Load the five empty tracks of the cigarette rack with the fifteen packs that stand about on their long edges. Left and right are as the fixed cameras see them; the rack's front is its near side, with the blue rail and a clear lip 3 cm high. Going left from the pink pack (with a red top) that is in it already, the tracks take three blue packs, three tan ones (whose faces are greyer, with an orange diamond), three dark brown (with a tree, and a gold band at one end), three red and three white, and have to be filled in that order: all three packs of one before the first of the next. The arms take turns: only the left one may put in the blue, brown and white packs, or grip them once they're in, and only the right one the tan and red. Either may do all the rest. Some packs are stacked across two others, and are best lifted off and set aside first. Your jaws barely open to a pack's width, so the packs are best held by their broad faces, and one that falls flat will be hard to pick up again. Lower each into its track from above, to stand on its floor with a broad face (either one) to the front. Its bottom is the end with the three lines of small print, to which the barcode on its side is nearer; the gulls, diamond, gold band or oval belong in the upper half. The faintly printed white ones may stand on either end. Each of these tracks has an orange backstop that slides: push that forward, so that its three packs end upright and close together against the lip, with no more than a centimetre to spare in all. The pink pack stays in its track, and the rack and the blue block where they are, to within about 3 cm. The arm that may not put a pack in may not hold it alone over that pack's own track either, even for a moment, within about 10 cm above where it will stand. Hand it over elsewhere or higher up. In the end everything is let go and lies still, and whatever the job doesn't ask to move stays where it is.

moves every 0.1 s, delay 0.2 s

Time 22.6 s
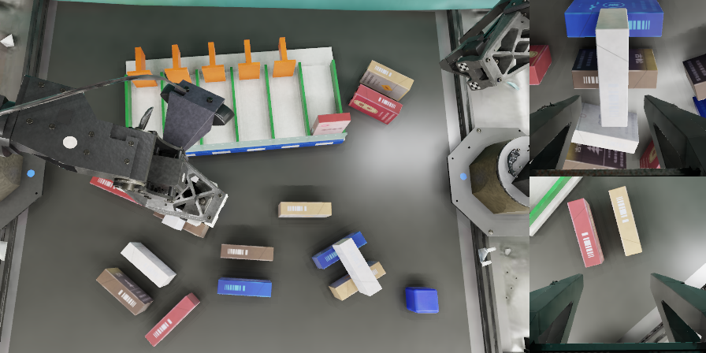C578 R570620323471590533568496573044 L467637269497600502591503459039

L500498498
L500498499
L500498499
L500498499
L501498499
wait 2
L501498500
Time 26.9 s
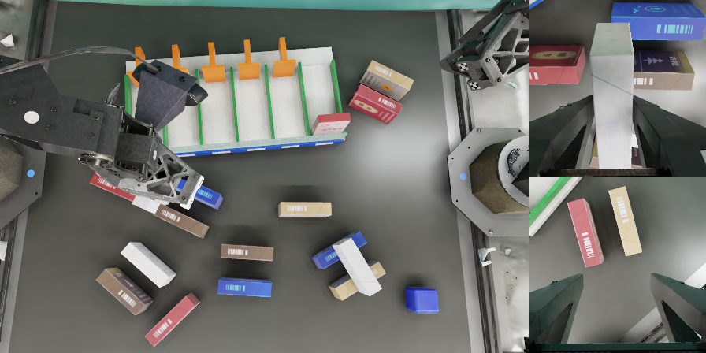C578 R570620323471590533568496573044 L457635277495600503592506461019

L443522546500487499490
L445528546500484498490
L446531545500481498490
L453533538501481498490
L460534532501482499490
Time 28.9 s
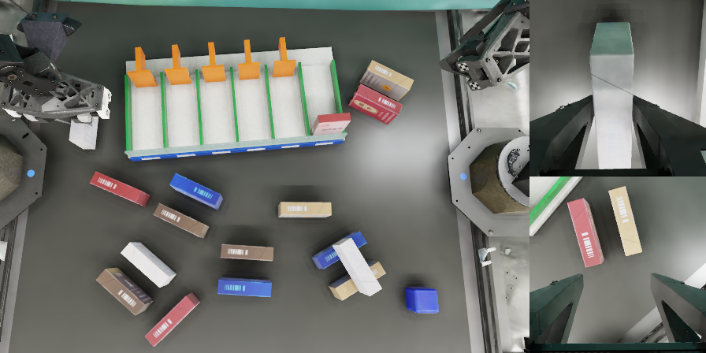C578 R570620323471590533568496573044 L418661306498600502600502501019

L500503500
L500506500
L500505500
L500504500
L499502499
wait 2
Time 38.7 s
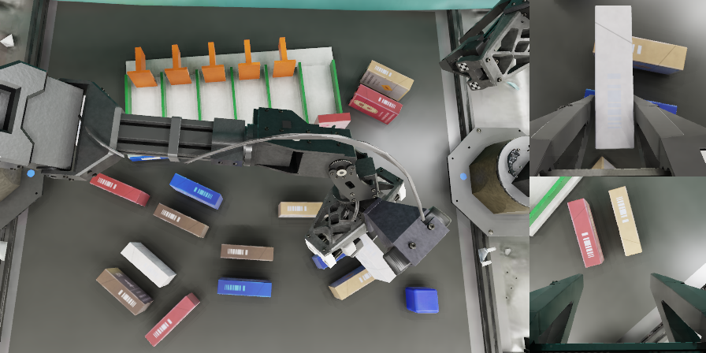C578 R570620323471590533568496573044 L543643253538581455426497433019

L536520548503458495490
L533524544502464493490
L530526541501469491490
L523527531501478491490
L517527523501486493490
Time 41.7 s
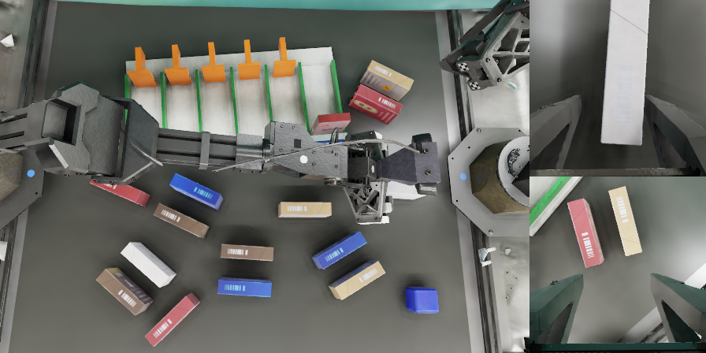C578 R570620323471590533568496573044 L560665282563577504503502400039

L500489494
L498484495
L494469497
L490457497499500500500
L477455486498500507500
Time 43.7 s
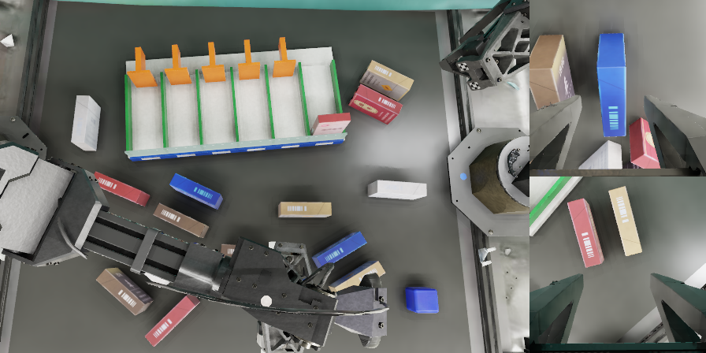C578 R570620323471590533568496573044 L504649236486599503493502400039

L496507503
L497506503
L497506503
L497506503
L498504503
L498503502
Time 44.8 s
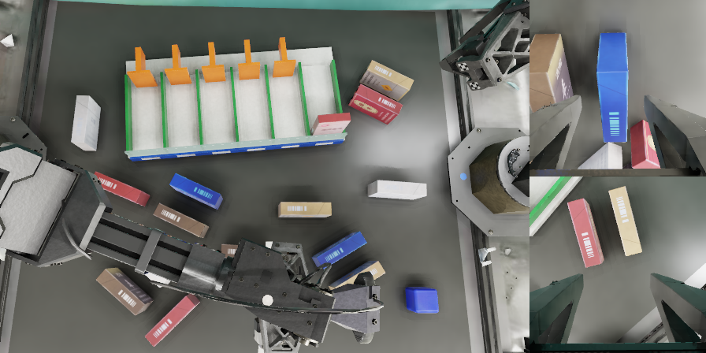C578 R570620323471590533568496573044 L503652237483598504494503400039

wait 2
L499508499
L497516499
L497524498
L498526498
L499521498
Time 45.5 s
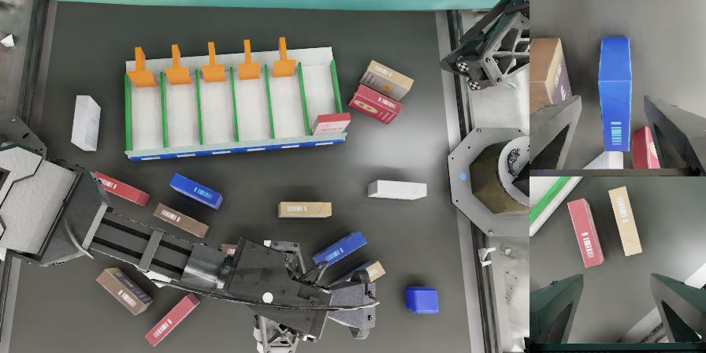C578 R570620323471590533568496573044 L502656237482598504494503400039

L499516497
L499509497
L499504497
L499501497
L499501497
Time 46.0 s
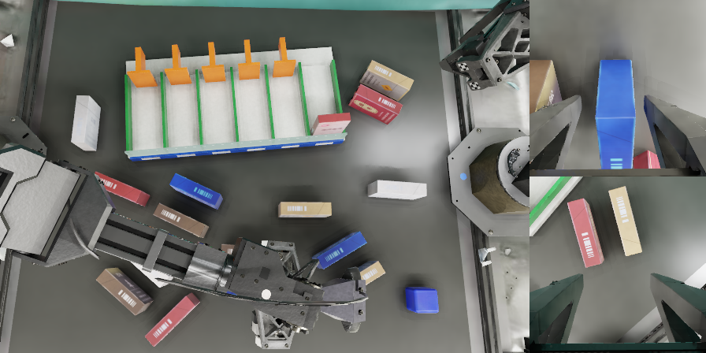C578 R570620323471590533568496573044 L502664237482598504495503400039

L499500497
L499500498
hold
hold
L500498499
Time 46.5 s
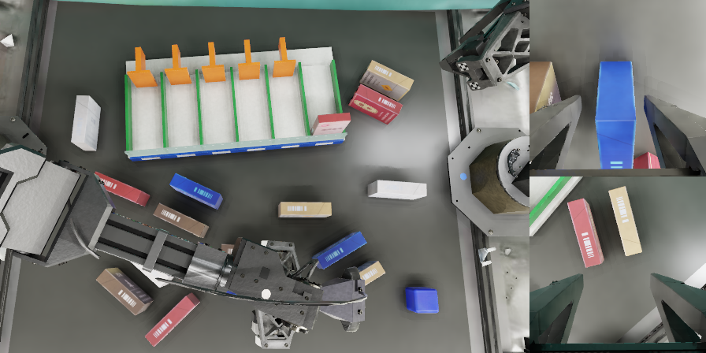C578 R570620323471590533568496573044 L501664237482598504495503400039

L499498498
L500498499
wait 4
L500499500500500499470
L500499500500499500470
L500498500500500500482
L501498500500500499491
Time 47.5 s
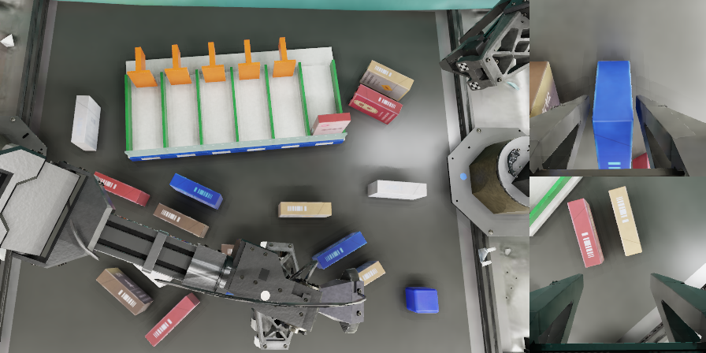C578 R570620323471590533568496573044 L501665237482598504494503400024

L502498499500499499491
L501498500500500499491
L501491500
L501484500
L501470499
L502460499
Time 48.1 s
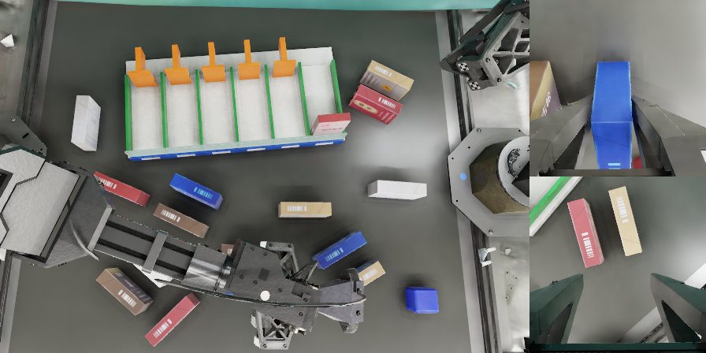C578 R570620323471590533568496573044 L501664237482598504494503400019

L503460504499499496490
L504465508498498494490
L505467520497496488490
L506470531496495484490
L509467544495494476490
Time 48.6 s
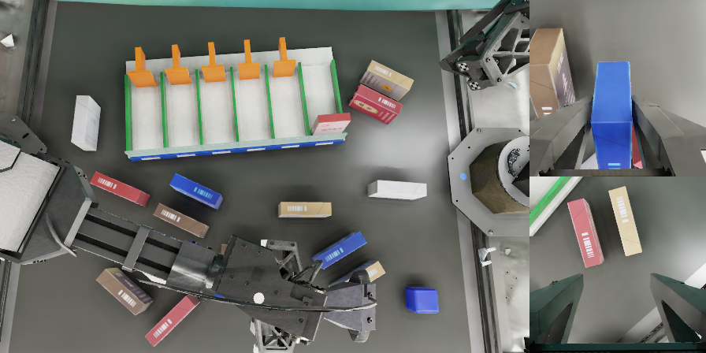C578 R570620323471590533568496573044 L501650238487599503494502400019

L511467553495493470490
L511467556495494466490
L510470556496494464490
L510473555498494464490
L509476554499495464490
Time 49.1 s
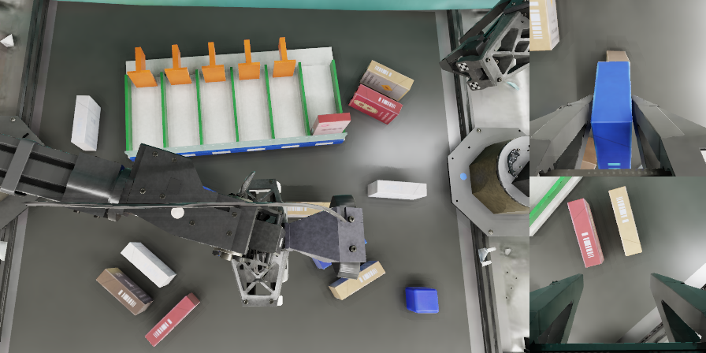C578 R570620323471590533568496573044 L505637253522597496501495400019

L509479552501495465490
L509480553502495465490
L508483552503495463490
L508483552503495460490
L507486551504494466490
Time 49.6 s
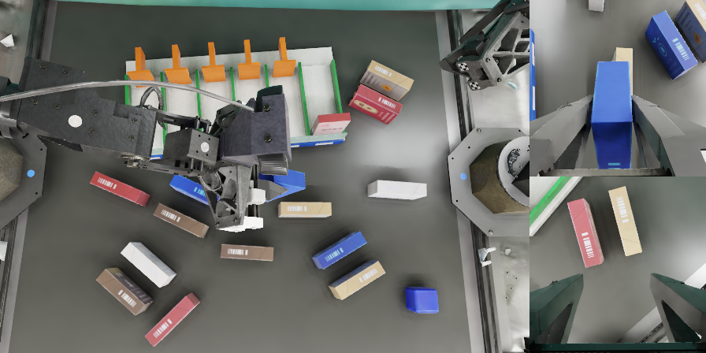C578 R570620323471590533568496573044 L509622278575566498505492400019

L507488548506496473490
L506493547507496475490
L506498545507495475490
L505510538505495480490
L504519530504496485490
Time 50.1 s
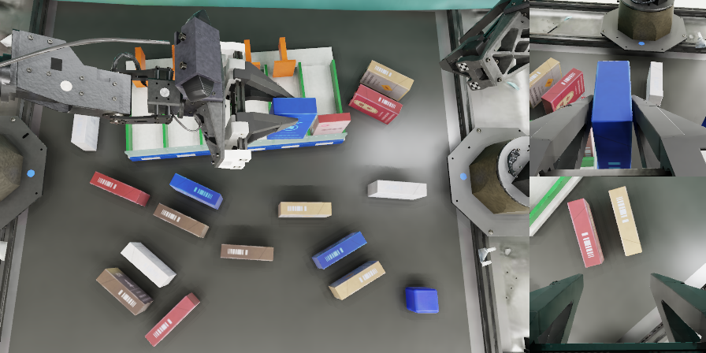C578 R570620323471590533568496573044 L513612299598520508509497400019

L502534517502498493490
L501544509
L500542505
L499535504
L499526504
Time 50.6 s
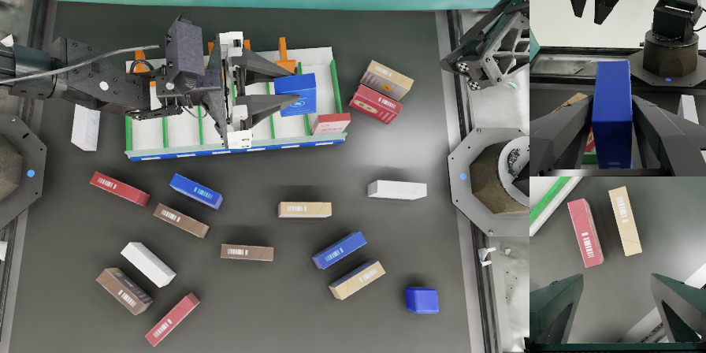C578 R570620323471590533568496573044 L514617307599500511511500401019

L499520504
L499516504
L499516504
L499516504
L499516504
L499511504
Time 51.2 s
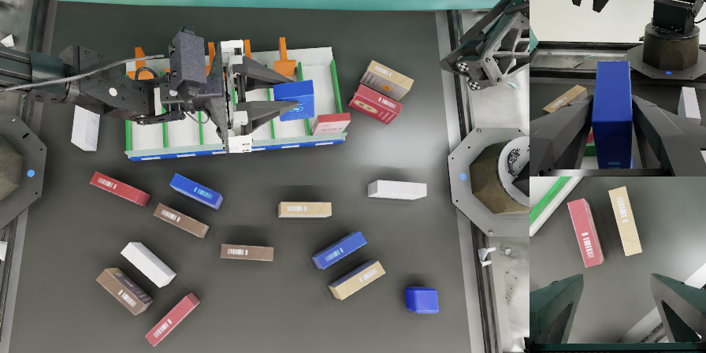C578 R570620323471590533568496573044 L514620307599500511511500401019

L499507503
L499504501
hold
hold
hold
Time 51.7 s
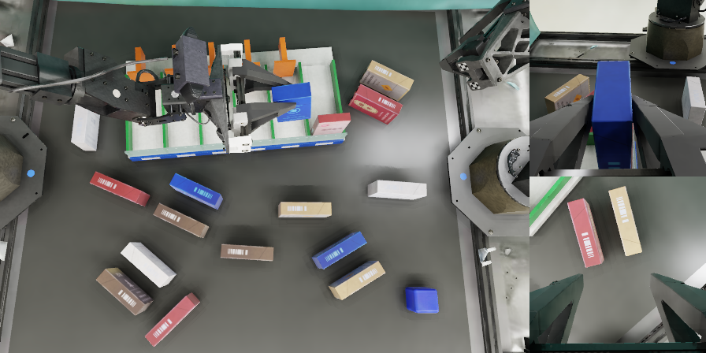C578 R570620323471590533568496573044 L514624308599502512512500401019

hold
L501513501501499500490
L502527501
L503532501
L504530499
L504523499
L503518498
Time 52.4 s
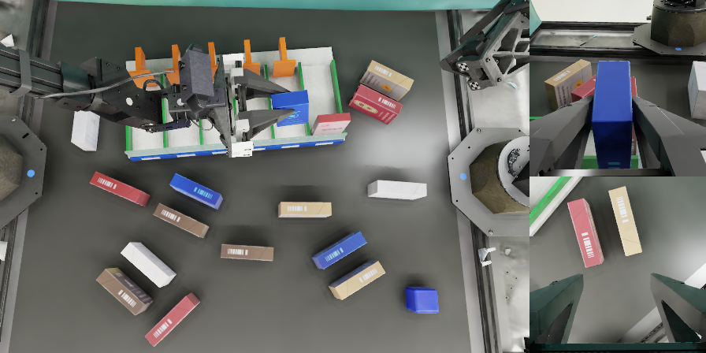C578 R570620323471590533568496573044 L514633309599503513513500401019

L504511497
L504509495
L502507494
L499506493
L498507493
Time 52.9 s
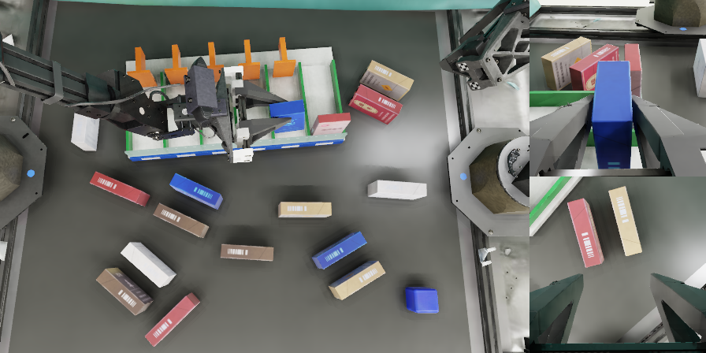C578 R570620323471590533568496573044 L514642309599504514514500401019

L498508493
L498509495500500502490
L499511495500500503490
L501511495499501507490
L504511496498501510490
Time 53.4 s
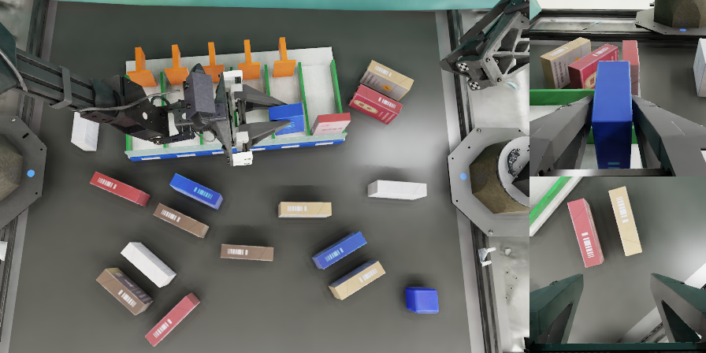C578 R570620323471590533568496573044 L514643309599501515515501401019

L506507496499501510490
L508502497499501508490
L506502496499501505490
L504500497
L502501496
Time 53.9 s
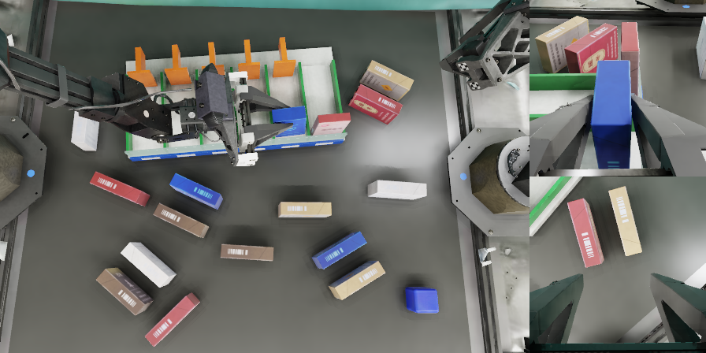C578 R570620323471590533568496573044 L515646309598512515515502401020

L502500496
L502500496
L501500496
L501500496
L502499496
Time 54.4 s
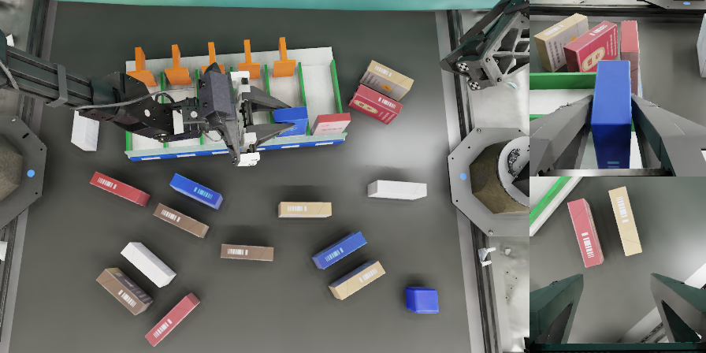C578 R570620323471590533568496573044 L516647309598513515514502401020

L501500497
L501500497
L501500497499501500514
L501500497499501500514
L501499497500500500510
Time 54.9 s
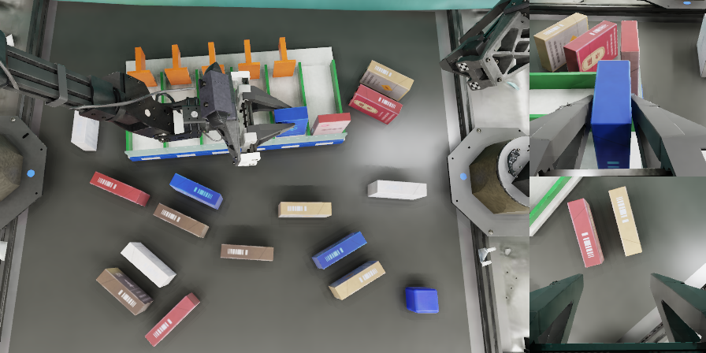C578 R570620323471590533568496573044 L516647309598514515514502401020

hold
hold
L500499502
L500499502
L497493501
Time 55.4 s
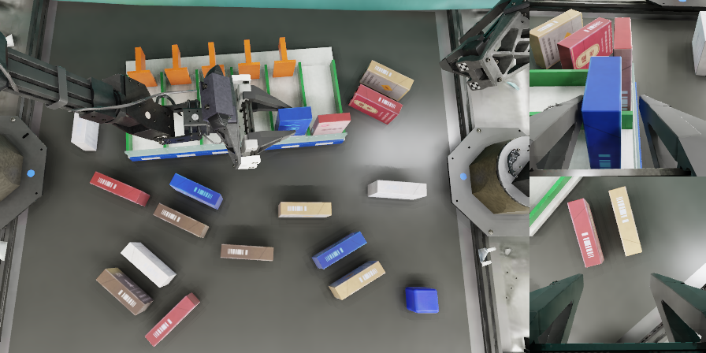C578 R570620323471590533568496573044 L516647307598515514514501401032

L495487500
L490476499
L486468499499500500500
L480471496489498502500
L475479493478495505500
L472487491469492508500
L471493488465491509500
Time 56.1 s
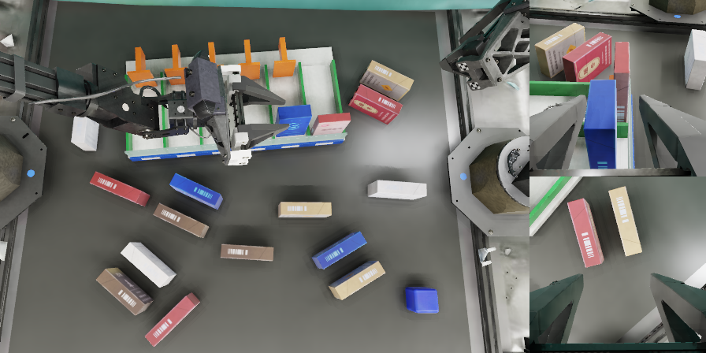C578 R570620323471590533568496573044 L512639306598516514515497401032

L471498487463490509510
L471501487463489509510
L472502487464488509506
L473503487464487509500
L473506487464486510500
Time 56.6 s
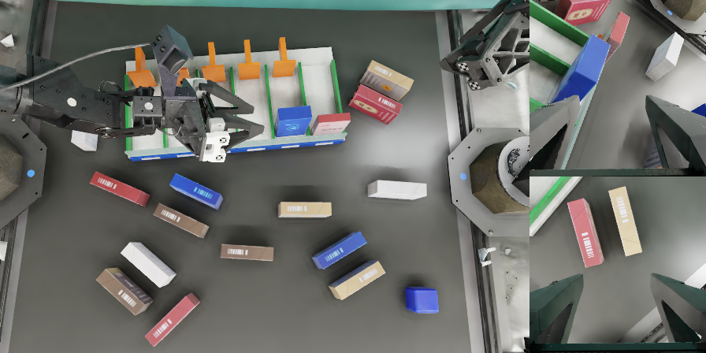C578 R570620323471590533568496573044 L499636301592536516535445424042

L473507487464484511500
L474508487465483510500
L475509485466483509500
L475509486465482513500
L475511485464482517500
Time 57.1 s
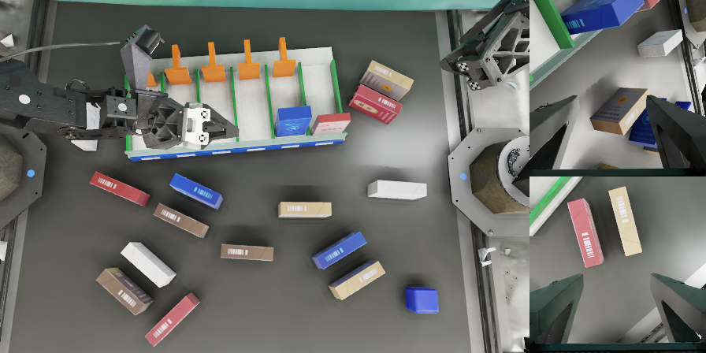C578 R570620323471590533568496573044 L488637294583555512556420477042

L476510486465482514500
L480507485466481509500
L480508486467480509500
L478512487467480512500
L477514488468479515500
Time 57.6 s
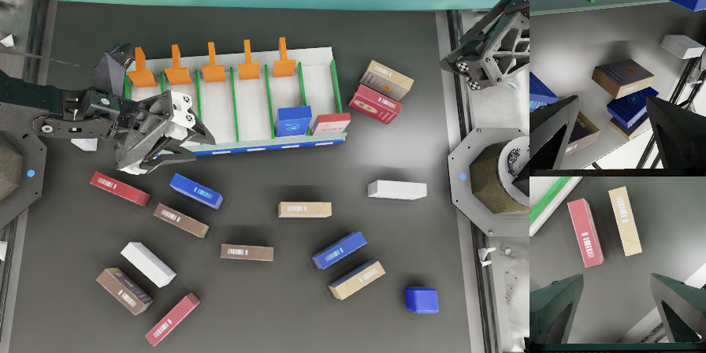C578 R570620323471590533568496573044 L478639285570571500567435536042

L477515488469479516500
L477518488470478518500
L478520488470478518500
L482524490475482516500
L486528491480485514500
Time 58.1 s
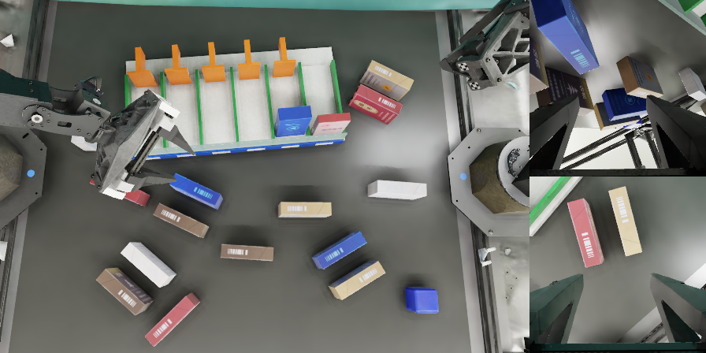C578 R570620323471590533568496573044 L470641278558580485555476580042

L491524495488491510500
L495519497494495506500
L496513499497498504500
L496510500498499503500
L496508500498499503500
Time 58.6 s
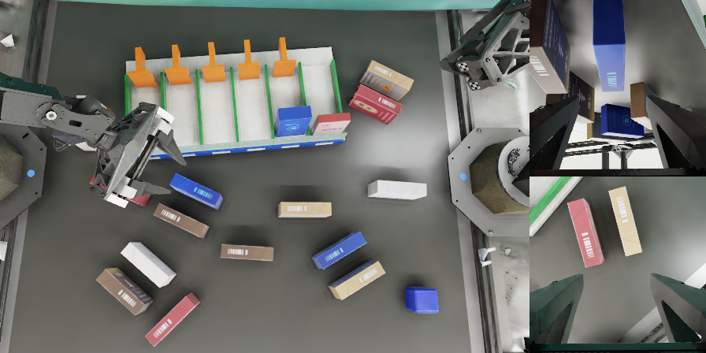C578 R570620323471590533568496573044 L467647275551583476543500590042

L496508500499499503500
L496508500499499503500
L496507500499500503500
L497505500
L498503501
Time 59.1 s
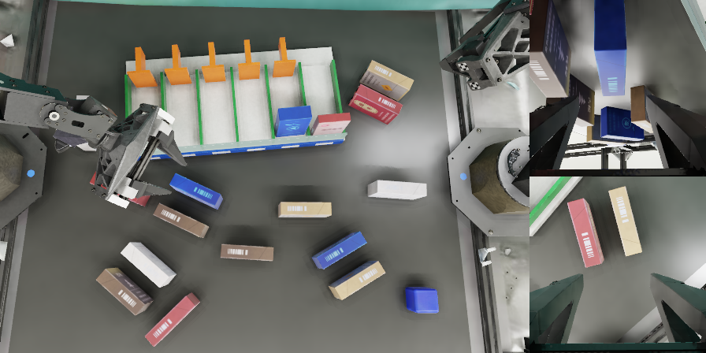C578 R570620323471590533568496573044 L467648275550583476542501591042

L499502501
hold
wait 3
L501510499
L503519499
L504527499
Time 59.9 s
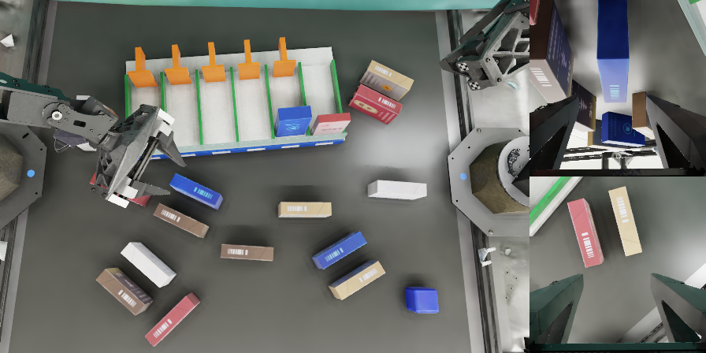C578 R570620323471590533568496573044 L466650275549584475543502590042

L505529497
L504524497
L502518497
L501509497
L500504497
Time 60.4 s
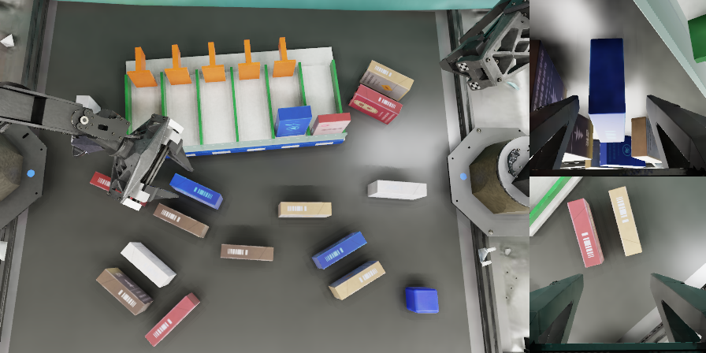C578 R570620323471590533568496573044 L468660276549584476543502590042

L500501497
L499500497
L499500497
L499500497
L500499498
hold
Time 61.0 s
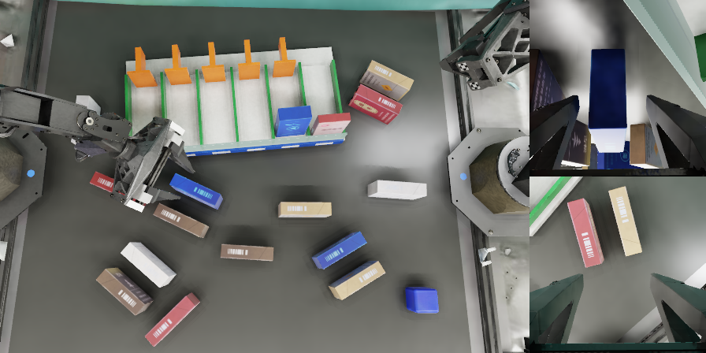C578 R570620323471590533568496573044 L468662275549584476541502591042

hold
hold
hold
L500499500500499500467
L500500500500499500467
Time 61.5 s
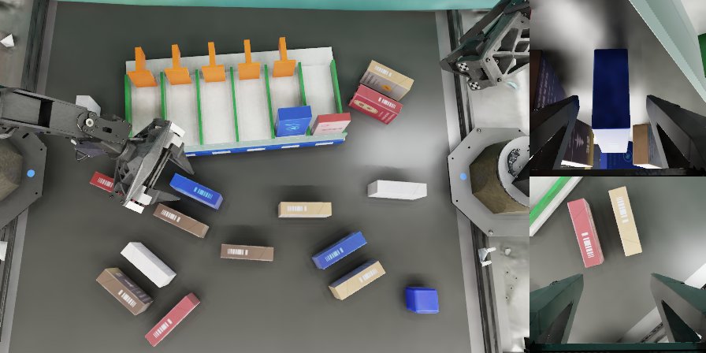C578 R570620323471590533568496573044 L468662275549584475542502591042

L501500500500500500480
L500500500500500500491
L500500500500500500491
L501500500500500500491
L500497500
L500495500
L500488500
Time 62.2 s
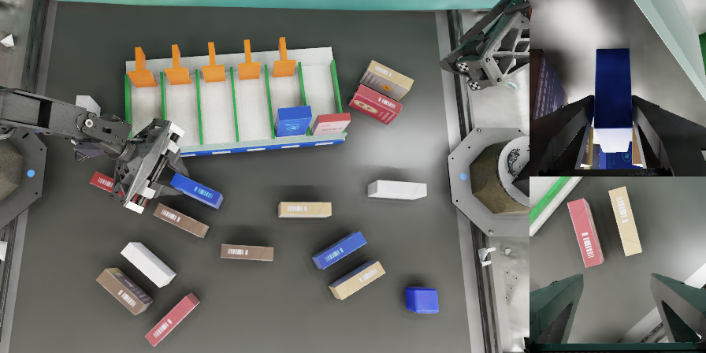C578 R570620323471590533568496573044 L468662275549584476542502591020

L501483500
L505474503505505496490
L510468506510509493490
L516465513519516488490
L520465517527521485490
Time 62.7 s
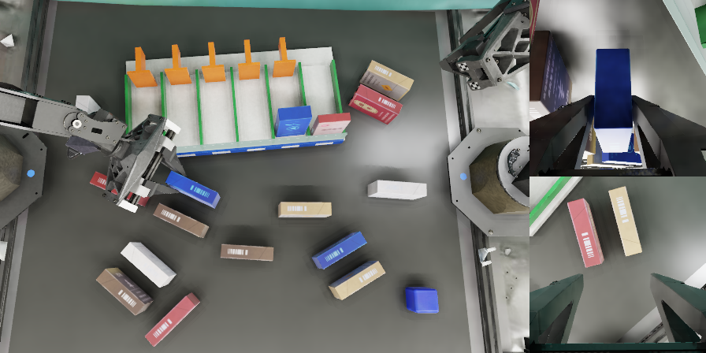C578 R570620323471590533568496573044 L467658275548584476542502591020

L523466519531524484490
L525467519533524484490
L526468520534524485490
L527468520535524485490
L527468521535523486490
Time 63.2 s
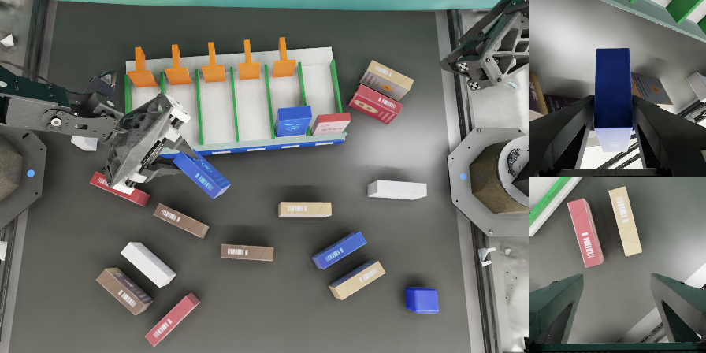C578 R570620323471590533568496573044 L473645282559581492566458563019

L527469522535522486490
L527468522536522488490
L527469523536522489490
L527470524537522492490
L527472525537520494490
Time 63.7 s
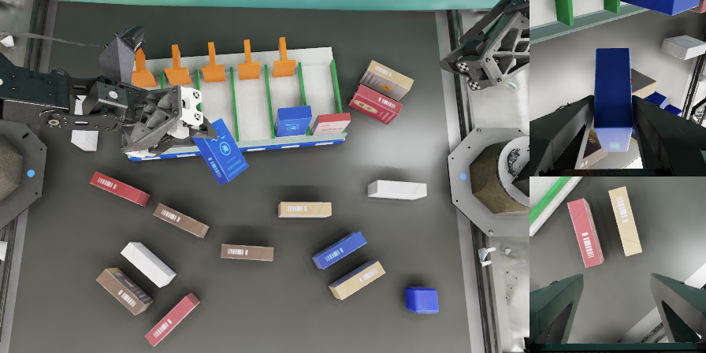C578 R570620323471590533568496573044 L482636292571570507569428506019

L528473525537520489490
L528473524538519484490
L521479518525514486490
L519481518526514492490
L520483519533517497490
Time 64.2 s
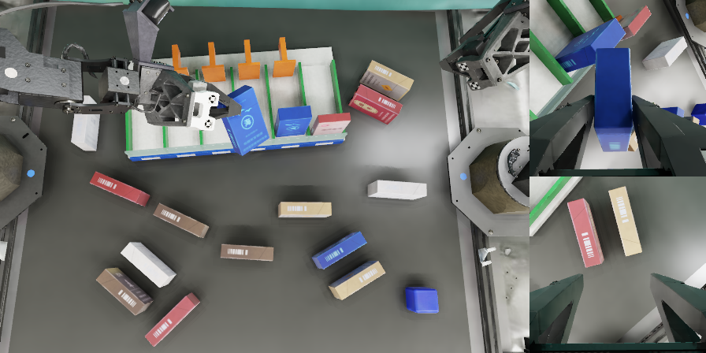C578 R570620323471590533568496573044 L492627302583553516553432449019

L525479522538518496490
L527477523539519494490
L527479523539518492490
L527482524539518492490
L522492519529514493490
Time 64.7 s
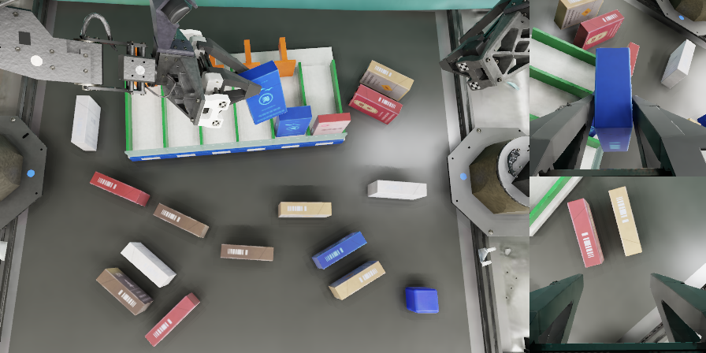C578 R570620323471590533568496573044 L500622311590541516530467411019

L517500515521510494490
L511510509511505496490
L507517506504502496490
L504514505501500497490
L502512504
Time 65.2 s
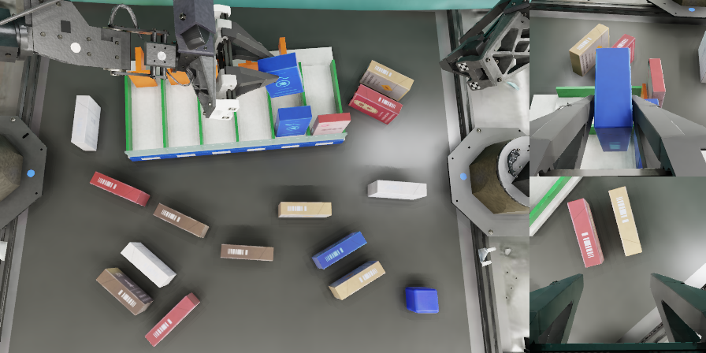C578 R570620323471590533568496573044 L507623317594531511512500401019

L501505504
L501500504
L501497503
L501497503
L500496503
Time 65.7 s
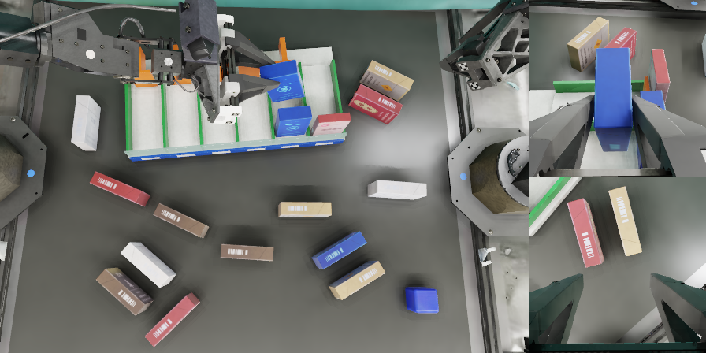C578 R570620323471590533568496573044 L508628318595530511512500401019

L500496503
L500497503
L500497503
L500498501
hold
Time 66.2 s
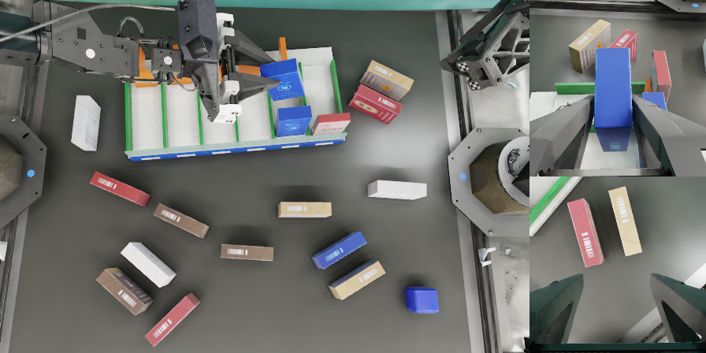C578 R570620323471590533568496573044 L508628318595529511512500401019

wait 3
L502508502501499497490
L503516504502499494490
L504527503500499496490
L504530502
L503527502
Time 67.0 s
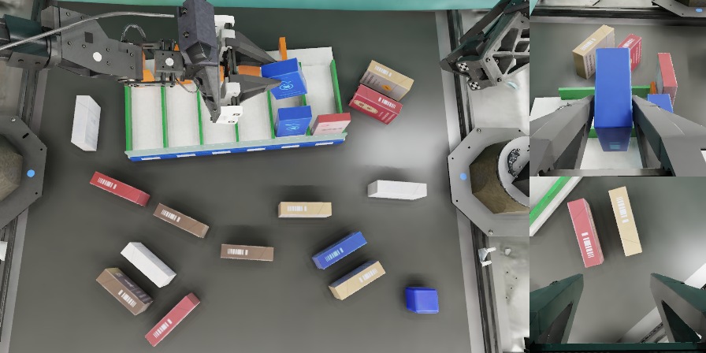C578 R570620323471590533568496573044 L509629319596525512512502401019

L501523501
L500520500
L499517499
L497516499
L495514499
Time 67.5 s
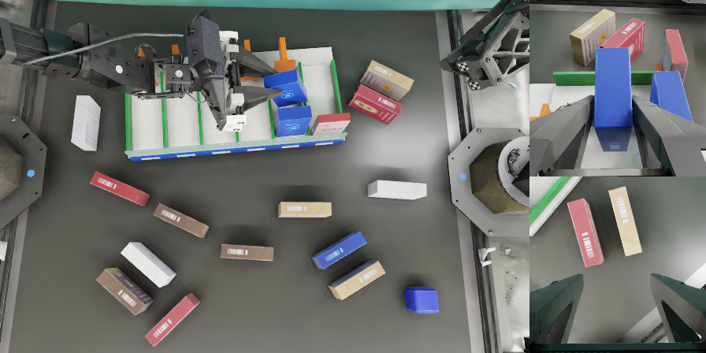C578 R570620323471590533568496573044 L510639320596523513513501401019

L493513498
L492512499
L495511500500500502490
L498511500500500504490
L504509500499500511490
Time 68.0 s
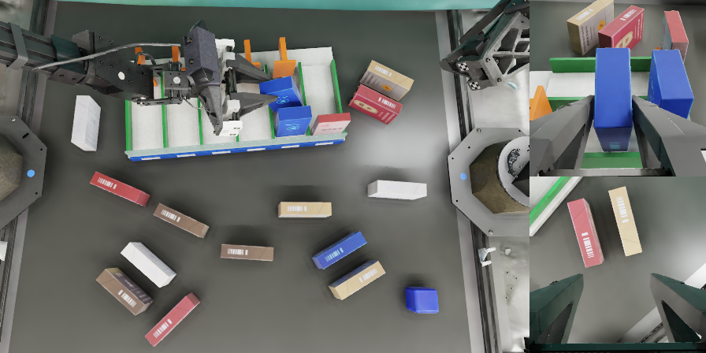C578 R570620323471590533568496573044 L508644319596523513513501401019

L507509501498500517490
L512506501498500520490
L515504500498501521490
L510503500500501515490
L505500499502501507490
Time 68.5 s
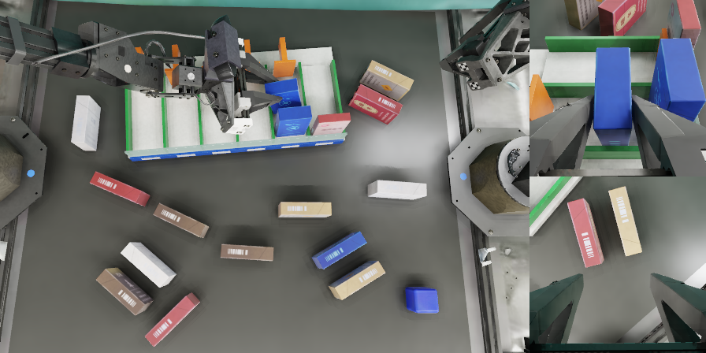C578 R570620323471590533568496573044 L511647320590542512514499401020

L502500499502501502490
hold
hold
hold
hold
hold
